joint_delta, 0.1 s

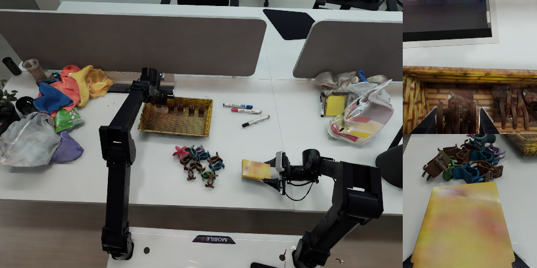R joints -9 101 46 -34 -71 -89, 287 -178 60, 14 93 -34, 99 -16 -2, 60. L joints -4 138 129 -44 -1 0, 614 263 79, 57 -3 -82, -5 -100 0, 25. Camera -113 45 896, 56 2 -83, 5 -100 1

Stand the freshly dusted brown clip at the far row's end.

R499505502499521496461 L500514445568501501493
